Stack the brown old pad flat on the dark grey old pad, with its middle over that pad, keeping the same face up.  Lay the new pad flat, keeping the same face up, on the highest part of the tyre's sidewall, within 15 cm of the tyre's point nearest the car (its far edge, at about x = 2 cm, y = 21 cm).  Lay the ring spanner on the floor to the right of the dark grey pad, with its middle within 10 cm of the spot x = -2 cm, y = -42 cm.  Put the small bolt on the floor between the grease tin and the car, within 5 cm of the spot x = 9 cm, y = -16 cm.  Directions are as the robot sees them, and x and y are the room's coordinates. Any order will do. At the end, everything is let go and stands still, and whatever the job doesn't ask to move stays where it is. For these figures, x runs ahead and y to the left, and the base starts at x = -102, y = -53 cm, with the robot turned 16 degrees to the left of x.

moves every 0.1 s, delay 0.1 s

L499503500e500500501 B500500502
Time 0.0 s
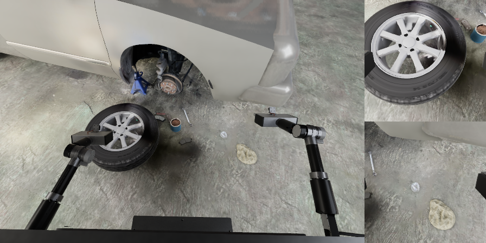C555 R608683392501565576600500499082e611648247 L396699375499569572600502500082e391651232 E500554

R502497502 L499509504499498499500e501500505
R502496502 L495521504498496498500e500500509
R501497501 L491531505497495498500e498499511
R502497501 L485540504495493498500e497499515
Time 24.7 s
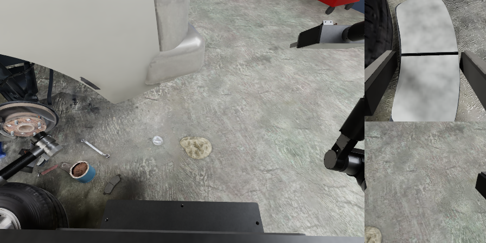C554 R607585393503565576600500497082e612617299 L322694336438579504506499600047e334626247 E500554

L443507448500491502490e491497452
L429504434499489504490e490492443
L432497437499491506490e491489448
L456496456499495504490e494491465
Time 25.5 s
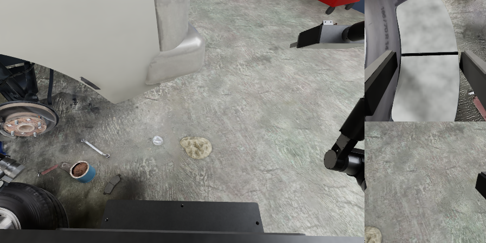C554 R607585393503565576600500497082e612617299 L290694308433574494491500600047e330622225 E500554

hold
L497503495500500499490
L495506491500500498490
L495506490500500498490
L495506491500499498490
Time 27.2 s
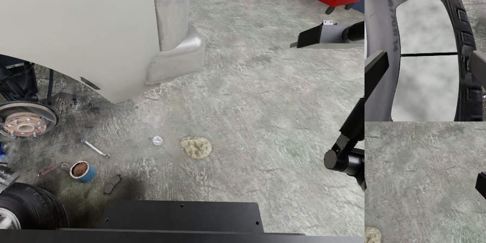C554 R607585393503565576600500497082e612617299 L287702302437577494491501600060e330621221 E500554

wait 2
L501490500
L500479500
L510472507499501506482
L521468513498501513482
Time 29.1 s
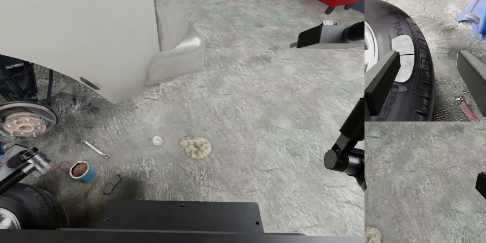C554 R607585393503565576600500497082e611617299 L304682317418557495497505600042e337629239 E500554

L515554538493508487500e523516527
L523562546493509484500e528517534
L531565551494511482500e531515539
L541564555495512481500e534512543
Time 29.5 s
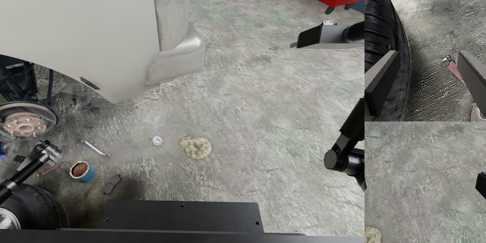C554 R607585393503565576600500497082e612617299 L314709335433574498514515598042e348635252 E500554

L549560558496513481500e536509546
L556552560498514481500e536504547
L561545559500514482500e535500545
L559535553501513484500e533497541
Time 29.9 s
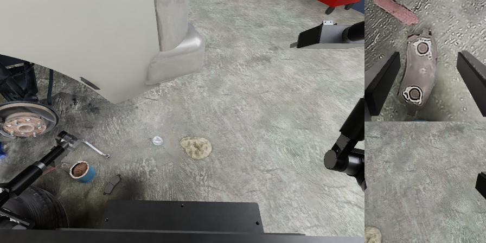C554 R607585393503565576600500497082e612617299 L337734359457590506539512591042e363637269 E500554

L556525547502512487500e529494536
L550516540503510490500e524493530
L537510529502507492500e518494522
L521505517501504495500e511496513
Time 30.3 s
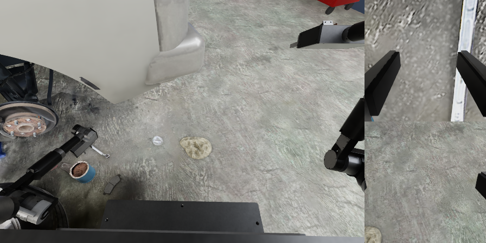C554 R607585393503565576600500497082e612617299 L359743375475596513554502584042e373635282 E500554

L507501506e504499504
hold
hold
hold
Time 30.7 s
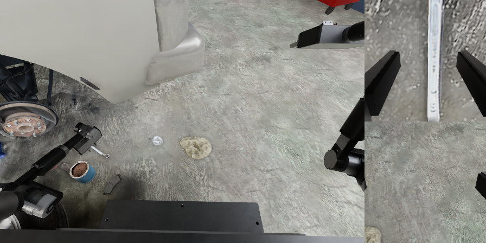C554 R607585393503565576600500497082e612617299 L361743377476596514555501583042e376634285 E500554

hold
L500503501
L500505502499500498500
L500505502
L500504503499500498500
L501504502
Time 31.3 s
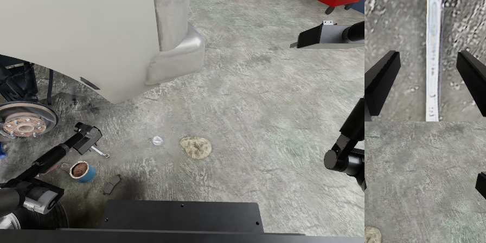C554 R607585393503565576600500497082e612617299 L361745377479597513555501583042e376633287 E500554

L500502503499500499500
L500503501499500498500
L500503502
L500502501499500499500
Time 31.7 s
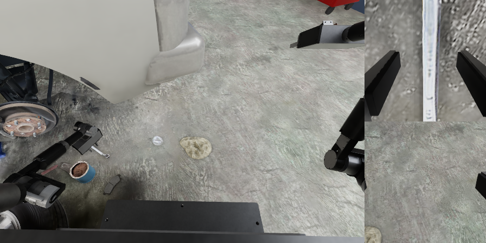C554 R607585393503565576600500497082e612617299 L361746378481598512555501583042e377631290 E500554

L500502501
L500503501
L500504500
L500504500
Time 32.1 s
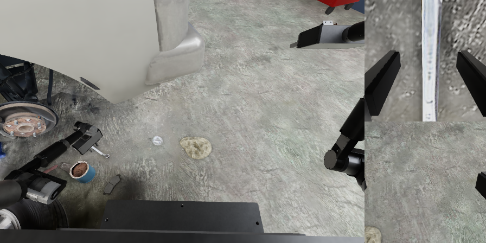C554 R607585393503565576600500497082e612617299 L361748378482598511555501583042e378630292 E500554

L500504501
L501504500
L501502500
hold
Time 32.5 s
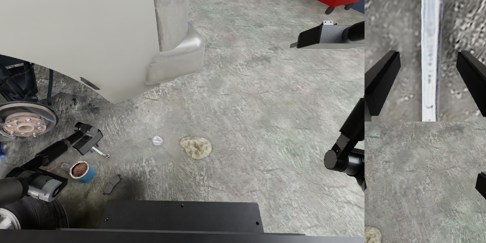C554 R607585393503565576600500497082e612617299 L361749378482598511555501583042e379629293 E500554

hold
hold
hold
L500500501500500500460
L499500500500500500460
